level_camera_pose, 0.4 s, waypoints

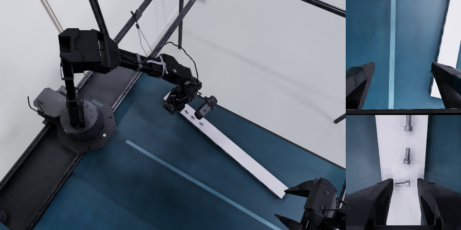R 30 923 416, -3 100 -1, -69 -3 -73, 23. L 288 730 50, -55 78 31, 49 0 87, 62. Camera 950, 0 93 38, 100 0 0
R508731354497600499431497427023 L572682263445578531549500587062

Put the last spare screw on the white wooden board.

R494720364498600499431498427023 L572682263445578531550500587063
